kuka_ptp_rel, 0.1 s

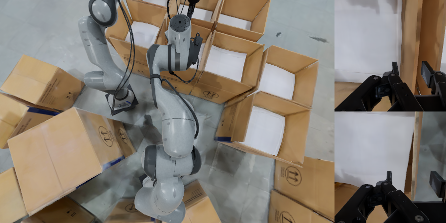R joints 46 38 18 -60 -15 110 -74, 438 297 532, 17 19 -97, -65 -72 -25, 58. L joints -115 -41 105 -78 40 91 37, 644 532 536, 0 -1 -100, 67 74 0, 38. Camera 184 -78 1204, 8 17 -98, 90 -44 0

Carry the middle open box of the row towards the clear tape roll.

R: GRIP(56.9)
L: PTP_REL {A1 -0.47, A2 -0.25, A3 0.35, A4 0.58, A5 0.16, A6 -0.10, A7 0.10}
L: GRIP(37.4)
